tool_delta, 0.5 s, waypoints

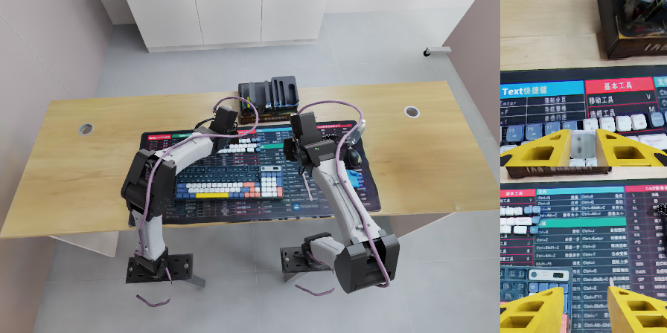R 135 732 441, -2 81 59, 100 -1 5, 30. L -96 847 576, 7 75 65, 100 -9 -1, 15. Camera 936, -1 89 45, 100 1 0

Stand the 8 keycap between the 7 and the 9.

R500500500500500500501 L474488523510494498496
